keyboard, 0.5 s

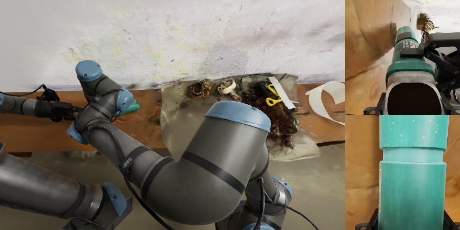R -347 689 265, -25 96 -11, 42 1 -91, 71. L -417 654 248, 96 28 -1, 28 -95 14, 62. Camera 759, 1 94 35, 100 -1 0

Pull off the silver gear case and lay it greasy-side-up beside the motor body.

R> r1 x40 L> a22 r21 s10 x41
